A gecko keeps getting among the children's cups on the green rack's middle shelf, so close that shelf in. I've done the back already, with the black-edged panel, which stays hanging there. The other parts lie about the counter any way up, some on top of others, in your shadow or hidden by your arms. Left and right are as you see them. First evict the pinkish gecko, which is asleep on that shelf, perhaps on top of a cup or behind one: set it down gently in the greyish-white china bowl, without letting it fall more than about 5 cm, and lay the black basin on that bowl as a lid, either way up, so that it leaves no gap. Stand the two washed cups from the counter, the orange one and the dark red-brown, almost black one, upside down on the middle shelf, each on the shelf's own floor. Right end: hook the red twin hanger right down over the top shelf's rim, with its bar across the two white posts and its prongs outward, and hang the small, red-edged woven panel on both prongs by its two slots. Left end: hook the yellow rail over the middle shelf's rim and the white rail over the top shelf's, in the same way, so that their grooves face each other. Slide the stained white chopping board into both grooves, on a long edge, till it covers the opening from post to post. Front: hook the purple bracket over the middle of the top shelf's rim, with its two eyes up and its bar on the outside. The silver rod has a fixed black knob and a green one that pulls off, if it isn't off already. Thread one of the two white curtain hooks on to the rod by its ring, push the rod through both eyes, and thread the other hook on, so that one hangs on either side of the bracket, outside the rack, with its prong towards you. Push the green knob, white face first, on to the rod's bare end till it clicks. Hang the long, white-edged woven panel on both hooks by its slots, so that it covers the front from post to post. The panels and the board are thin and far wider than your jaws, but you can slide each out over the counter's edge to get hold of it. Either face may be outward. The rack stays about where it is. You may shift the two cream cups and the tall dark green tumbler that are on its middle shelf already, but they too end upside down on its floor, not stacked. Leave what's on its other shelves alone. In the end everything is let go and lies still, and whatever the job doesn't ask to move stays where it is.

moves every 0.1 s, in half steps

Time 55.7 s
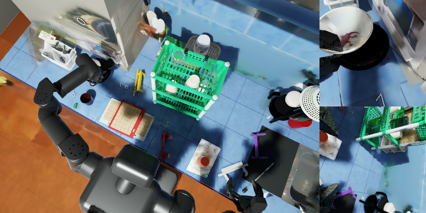C575 R597769241508559581600500491095e540780161 L394824389474590535563543436006e372735315

L441494459498480501495
L440502458498482501495
L435504461501482502495
L435508461500484500495
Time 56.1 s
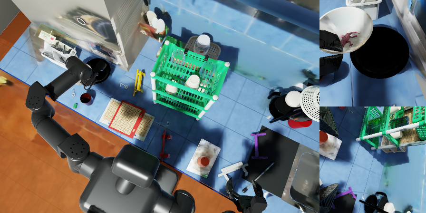C575 R597769241508559581600500491095e540780161 L382824382470590531571543445006e366733309

L432510460498484501495
L431512465498486501495
L431516470498486501495
L427520476498488501495
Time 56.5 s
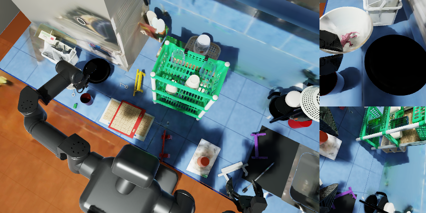C575 R597769241508559581600500491095e540780161 L369826377467590528577543452006e360730303

L428524481498490501495
L423524485499490503495
L424524487499490503495
L424522492498490501495
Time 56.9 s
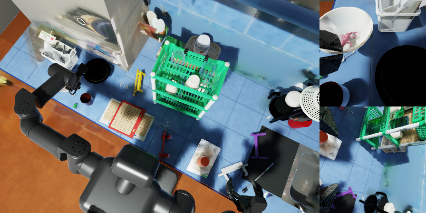C575 R597769241508559581600500491095e540780161 L355830375465590526580543457006e357729300

L426520495498490501495
L429518503499490503495
L433518507499492503495
L437518514498494501495
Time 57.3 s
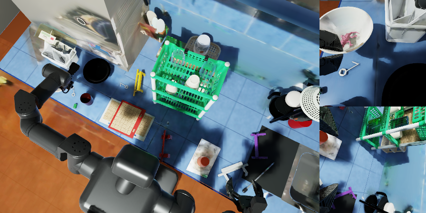C575 R597769241508559581600500491095e540780161 L342834377464590524582543462006e357730301

L440518515498494501495
L439516518498494501495
L439516518498494501495
L443514518499494503495
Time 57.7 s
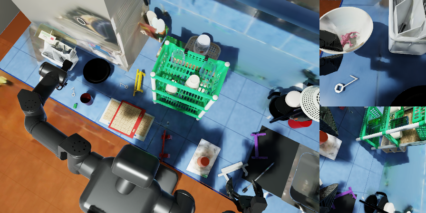C575 R597769241508559581600500491095e540780161 L330837382463590522583543464006e360733304

L448512517499494503495
L471508509
L488502500
hold
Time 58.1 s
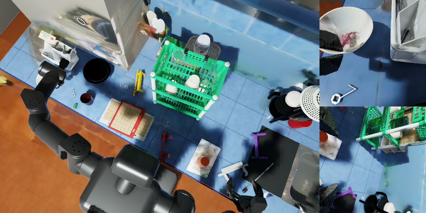C575 R597769241508559581600500491095e540780161 L325838383462590521583544466006e363735306

hold
L496500497
L496500497
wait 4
L500512500
L501522502501500497495
L500526500
L499524498
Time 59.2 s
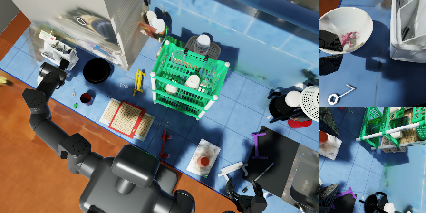C575 R597769241508559581600500491095e540780161 L325841384463590522584543466006e364737307

L499518498
L501514497
L498512496
L498512496
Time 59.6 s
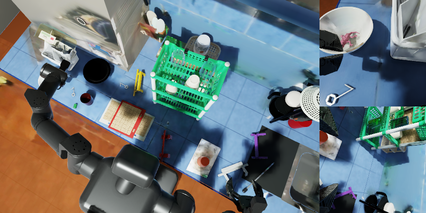C575 R597769241508559581600500491095e540780161 L325843384463590522584543466006e365738307

L501508497
L501506497
L501504497
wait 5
L500504500
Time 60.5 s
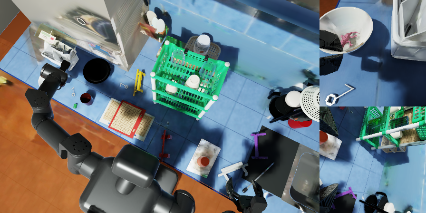C575 R597769241508559581600500491095e540780161 L325844384463590522584543466006e365739307

L500506500
L502504499
L501504497
L503504496
L503504496
L503504496
L503504496
L503504496
L503504496
L503504496
L503504496
L503504496
L503504496
L503504496
L503504496499500498538
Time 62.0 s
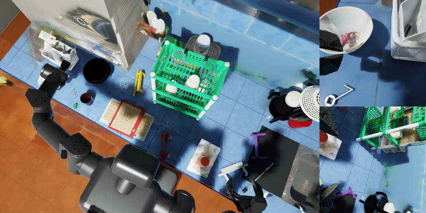C575 R597769241508559581600500491095e540780161 L325844384462590522584543466009e365739307

L503504496499500498538
L502502499500500500531
L501500502500500500514
L501500502500500500505
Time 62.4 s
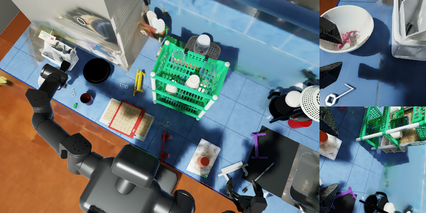C575 R597769241508559581600500491095e540780161 L325845384463590521584543466042e365739307

hold
hold
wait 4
L507482496
L512466493
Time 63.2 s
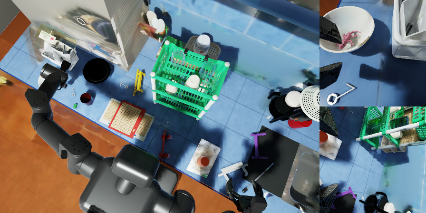C575 R597769241508559581600500491095e540780161 L325844383462590521584543466043e365738307

L556462499500510500500
L596466500497518504500
L625474502496522502500
L624474505497524504500
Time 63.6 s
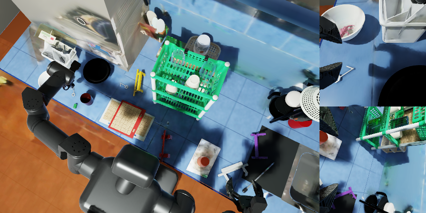C575 R597769241508559581600500491095e540780161 L343836382461589524577546456043e362734306

L622478506497524506500
L627486507496524505500
L629496511496524502500
L626500513497524504500
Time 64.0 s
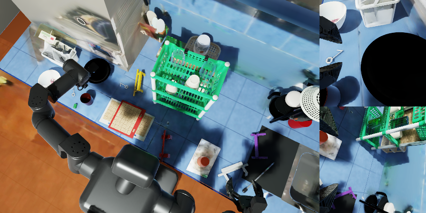C575 R597769241508559581600500491095e540780161 L367834383461588528567548443043e368736310

L626508513496524505500
L627512514496524505500
L623514516496522505500
L619514517497522506500
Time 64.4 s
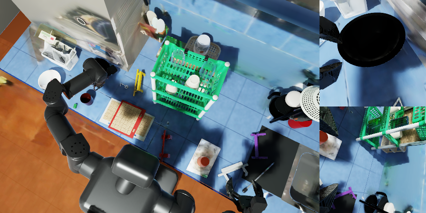C575 R597769241508559581600500491095e540780161 L392837386462587532554549431043e380742318

L593510510497518504500
L566508507496512502500
L525502504
L512500500
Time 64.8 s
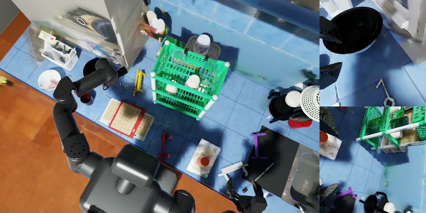C575 R597769241508559581600500491095e540780161 L404838388463587533548548427043e388745322

hold
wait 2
L489520506
L478540514
L477548513
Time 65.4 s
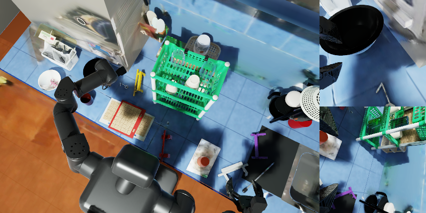C575 R597769241508559581600500491095e540780161 L401842390463587533548548427043e389745322

L481544511
L485536506
L487530505
L494518501
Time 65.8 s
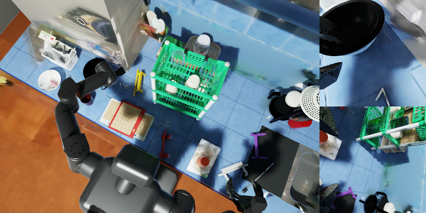C575 R597769241508559581600500491095e540780161 L398848392463587533548548427043e390747322

L497508499e502494504
L499504498e502492504
hold
hold
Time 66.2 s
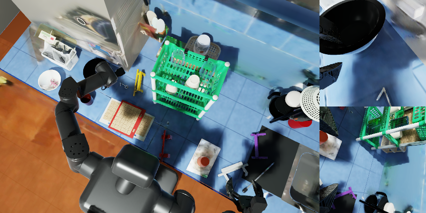C575 R597769241508559581600500491095e540780161 L398849392463587533548548427043e391746322

L503500501500500500460
L502502499500500500460
L500502500500500500467
L501502497500500500485
